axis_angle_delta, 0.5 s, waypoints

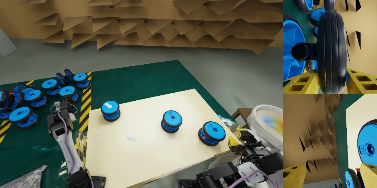R 226 -506 224, 99 3 -15, -15 2 -99, 72. L 562 640 101, 88 48 1, 0 -1 100, 33. Camera -71 19 842, 68 1 -73, 3 -100 2

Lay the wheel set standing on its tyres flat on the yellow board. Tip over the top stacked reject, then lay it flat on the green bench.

right position: 0.0 -0.1 0.0; rotation: 0.02 -0.83 -0.56 0.3
left position: -0.8 1.2 -1.1; rotation: -0.09 -0.20 0.97 3.3; gripper: 0.0
